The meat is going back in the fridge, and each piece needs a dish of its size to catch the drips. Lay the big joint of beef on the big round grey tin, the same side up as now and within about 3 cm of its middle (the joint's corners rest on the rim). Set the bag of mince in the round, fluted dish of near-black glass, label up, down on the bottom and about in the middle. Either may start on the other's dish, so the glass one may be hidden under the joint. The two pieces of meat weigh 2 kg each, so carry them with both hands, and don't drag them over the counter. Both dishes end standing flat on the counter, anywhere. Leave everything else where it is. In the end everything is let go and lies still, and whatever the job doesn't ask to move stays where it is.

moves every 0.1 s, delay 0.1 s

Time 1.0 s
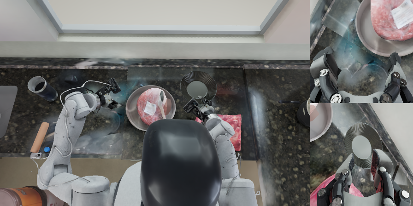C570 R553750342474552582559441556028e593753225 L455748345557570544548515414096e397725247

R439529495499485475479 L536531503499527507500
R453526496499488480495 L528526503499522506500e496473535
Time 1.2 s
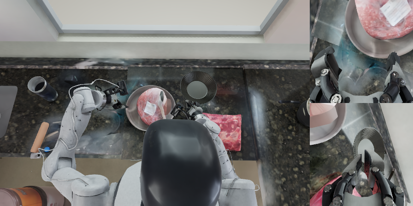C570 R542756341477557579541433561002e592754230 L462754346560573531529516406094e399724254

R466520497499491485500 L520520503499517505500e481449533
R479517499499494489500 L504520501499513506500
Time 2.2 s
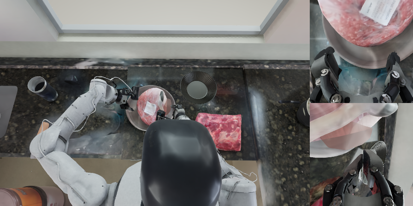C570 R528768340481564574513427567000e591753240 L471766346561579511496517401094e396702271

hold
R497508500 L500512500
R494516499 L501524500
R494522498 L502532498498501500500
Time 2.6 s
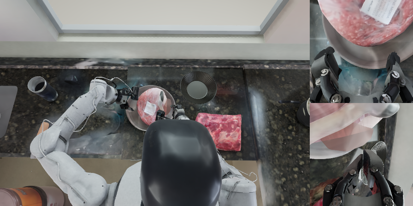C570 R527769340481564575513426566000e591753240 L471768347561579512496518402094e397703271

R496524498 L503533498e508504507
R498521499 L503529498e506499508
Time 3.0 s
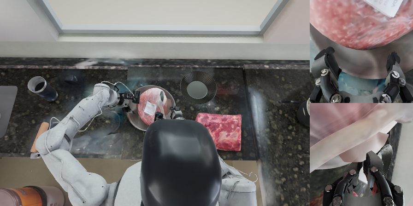C570 R525777340481564575513426566000e591753239 L472780346561579510495516401094e399705274

R495512499 L506515498
R493506500 L508510498
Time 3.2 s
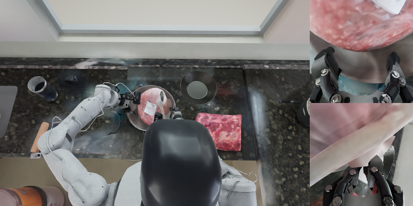C570 R525780340482564574513426567000e591753239 L472783346561579510495516401094e400706274

R491502501 L509505498e503492507
R492500501 L510501498500501499500e502489508
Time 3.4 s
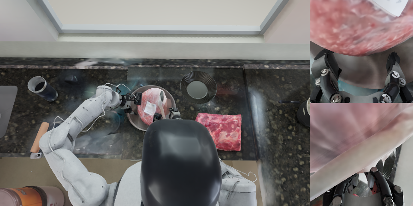C570 R523781340482565574513427567000e590753240 L474785346561579510496516401094e401706275

R492500499500499501500 L509498498
R490499497 L510497498500501498500
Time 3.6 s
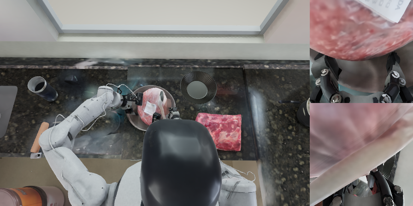C570 R523781341482564574513427567000e589754240 L475785345561579510495516401094e401704276

R488499497499498502500 L513496497500502497500
R490499497499498502500 L512496496500502497500
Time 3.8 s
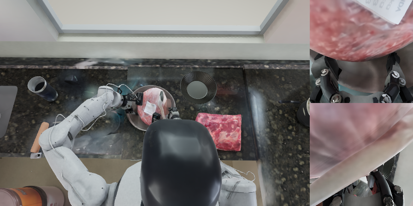C570 R522781341482564574513427567000e589754240 L475785346561579510495516401094e401704276

R491499497500498502500 L511497496e502495505
R492499497 L511497496e502495505
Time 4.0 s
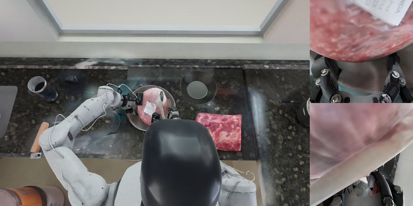C570 R522781341482565574513427567000e589754240 L476785346561578511495517402094e401704276

R492499497 L510497496
R492499497 L510497496
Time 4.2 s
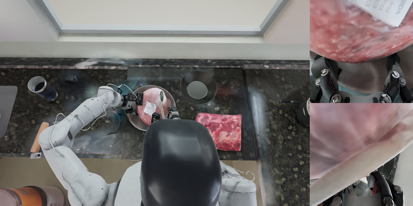C570 R522781341482564574513427567000e589754240 L476785346561578511495517402094e401703277

R492499497 L510497496
R492499497 L510497496
R492499497 L510497496
R490498497500498503500 L514494496499502497500
R488497496500497503500 L517492497499502497500
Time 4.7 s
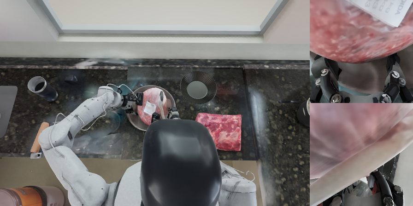C570 R522781341482564574513427567000e589754240 L476785346561578510495517402094e401703277

R487497496500497503500 L520491497500502496500
R485496496500497503500 L523489497500502495500
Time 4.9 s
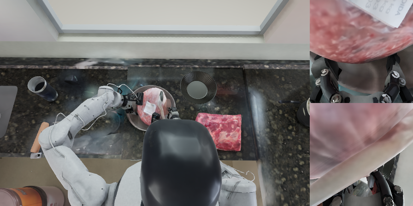C570 R522781341482564574513427567000e589754240 L476785346561578510495516401094e401703277

R483495496500497503500 L526488496500502494500e504494507
R482494496500497504500 L529486496500502493500e504492507
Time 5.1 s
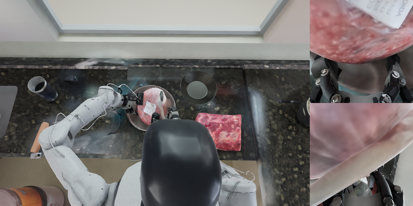C570 R522781341482564574513427567000e589754240 L476785346561578511496517401094e401702277

R482491496500496504500 L529481496500503493500
R482487496500496504500 L530477496501504492500
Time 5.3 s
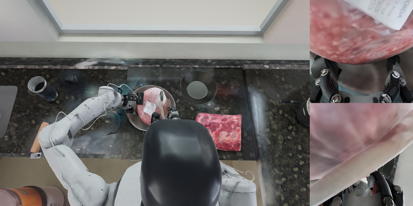C570 R521781341482564574513427567000e588754241 L476785346561578512497517401095e402701278

R484478497500495504500 L531468495501502492500
R486470499501494505500 L532460495500501493500
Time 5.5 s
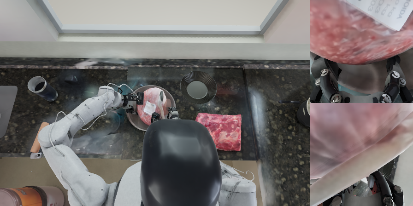C570 R521780341482565573512427568000e588754241 L476784346561579512497517401095e401700278

R490469502502493505500 L535459496501500493500
R493473503501491505500 L538463496502499492500
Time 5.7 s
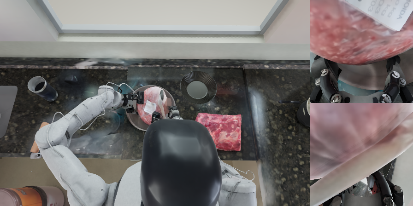C570 R522777341481565573510427568000e589753242 L477780346560579513500516401095e400698277

R489482500501493505500 L534472495501500492500
R485487497501495505500 L530477496501503492500e503494505
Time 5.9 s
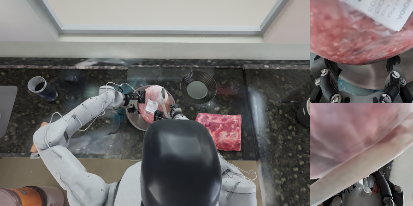C570 R524774343478565572508427568000e591753243 L479777345560579515503517401095e399697277

R482490495501496505500 L527480496501504493500e504495506
R482490495501496505500 L527481496501504493500
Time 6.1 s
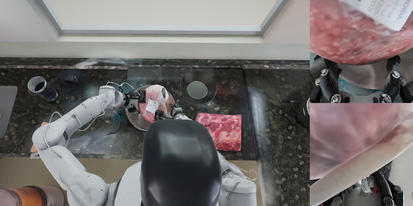C570 R525773343478565573508427568000e591752243 L479776346560579516503517402095e399697277

R482491495501496505500 L528482496500503492500
R482491495501496505500 L528482496500503492500
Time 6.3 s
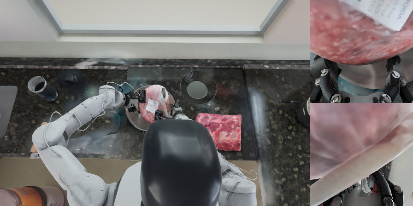C570 R525773343478565573508427568000e591752243 L479776346560578516503517402095e399696277

R482491495500496505500 L527482496500503493500
R482492494500496505500 L527482496500503493500
R486488497500494505500 L531479496501502493500
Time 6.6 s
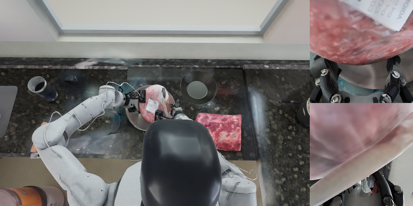C570 R525773343478565573508427568000e591752243 L479776346560578515503517401095e399696277

R489485499501492505500 L536475496501500493500
R498480505501488505500 L546470497501496492500
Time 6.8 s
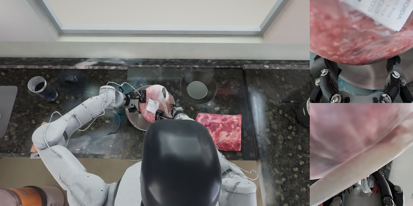C570 R526773344477565572507427568000e593752244 L480776345560579516505517402095e399696277

R505478509501486505500e534481517 L553467498501494492500
R515477514501486505500e542475519 L563465504502495493500
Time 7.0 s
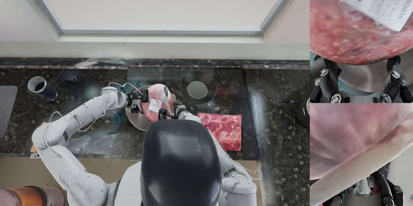C570 R530771346472566570503428569000e598749245 L484774345559579520511516402095e399696278

R520478517501487505500 L568464509503496493500
R523482518501490504500 L571467514503499493500
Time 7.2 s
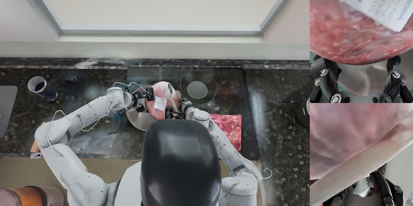C570 R537768350467565568498427568000e607744248 L492772346557579524518516403096e402696280

R523485518500492504500e531472511 L571469516503501493500
R523487518500494505500e528471511 L571471518502502493500e542510525
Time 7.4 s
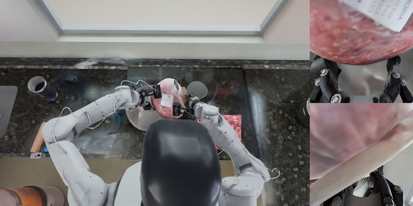C570 R545766355464565567496427568000e613739250 L501770350556579526521517404096e408697285

R522488519501495504500 L571472519502502492500e545511524
R520492519500495504500 L571476519502502492500
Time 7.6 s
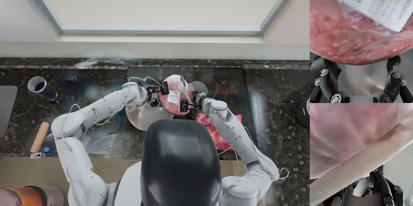C570 R554764360463565567495427568000e619733252 L510768354556579527522517404096e416699289

R519494520500494505500 L571478520502503493500
R516494522501494505500e510480513 L568477519501502493500
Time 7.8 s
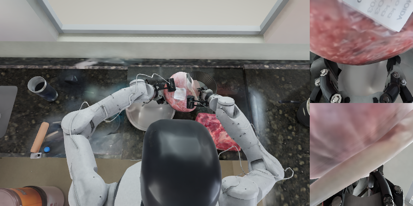C570 R563765365463565566494427568000e622729253 L518768359556578528523517404096e424701293

R512494522501493504500e507480516 L566478517501501492500
R506496520500491504500 L561480513501500492500
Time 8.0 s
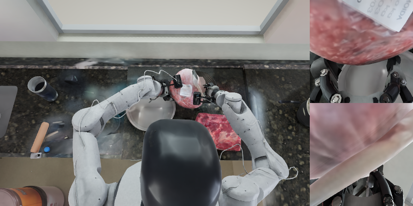C570 R571765370462564566494427568000e624725255 L526768364555578528524517405096e434701296

R502497518500491505500 L558481511502499493500
R498498517501491505500 L555483509502499493500
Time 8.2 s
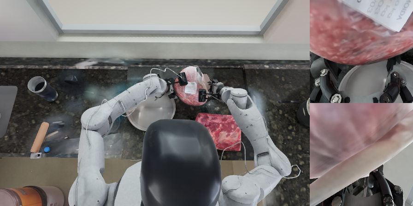C570 R577766375460565565491427568000e625722258 L533769367554579529527517405096e442702297

R495500517501490505500 L552484507502498492500
R490502516500489504500 L549487505502497492500e537505498
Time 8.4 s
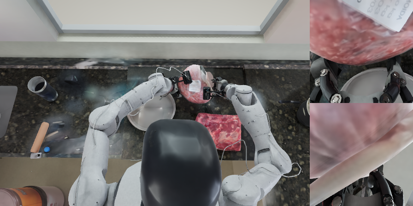C570 R582767379458565564489427567000e625720261 L538770370553579532530518406096e449702297

R489505515500489504500 L548490504501497493500
R484506511501490505500 L544492501501498492500
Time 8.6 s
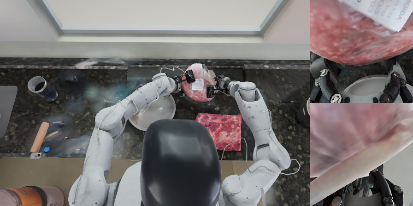C570 R586769383455565562486427567000e623719265 L542772372552578534534518408096e456703297

R481507508500491505500 L540493500502499493500
R477509505500492504500 L536495498501500493500
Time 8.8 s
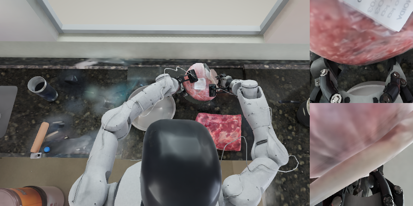C570 R589771386453565560484427566000e621718268 L546774373551578536537518409096e461704296

R475509503500493504500 L534495497501501493500
R472508500500493505500 L530495496502502493500
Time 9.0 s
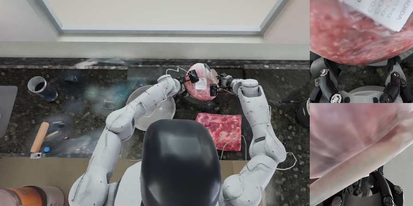C570 R590774387453565560483427566000e619717271 L547777374550578537539518409096e465705294

R472507498500493505500 L529494495502502493500
R472505498500494504500 L528492495502502493500
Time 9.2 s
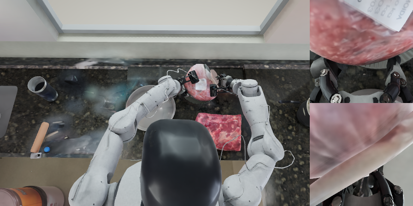C570 R591776388452565559483427566000e618718272 L548779374550578537539518410096e468706294

R471503498501494504500 L528491495502503493500
R472502497501495504500 L525490495501503494500
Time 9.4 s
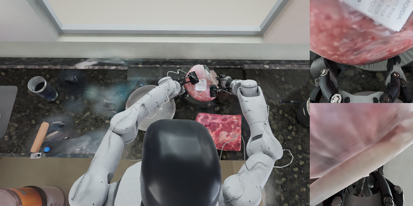C570 R591778388452565559482427566000e617718273 L548781374550578537540518410096e469707293

R475502495500495504500 L523490494501503494500
R479501496499496503500 L519491494501502495500
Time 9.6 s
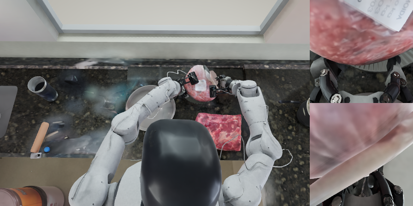C570 R591779388452565559482427566000e617718273 L548782374550578537540517410096e470707293

R483500497499496503500 L515492495501502496500
R487501498500497502500 L510495495500501497500
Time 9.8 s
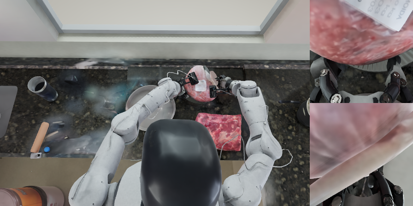C570 R591780387452565559482427566000e617718273 L548782373551578537540517410096e469707293

R492501498500498501500 L506498495
R497500500500499501500 L501501496499500499500
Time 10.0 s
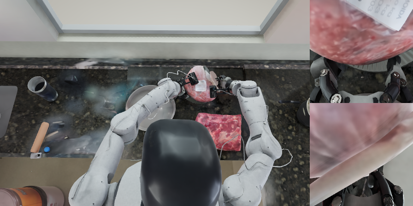C570 R591780387452565558482427566000e617718273 L548782373551577537540517410096e468707293

R503498502500500500500 L496503498
R502498502 L496502498
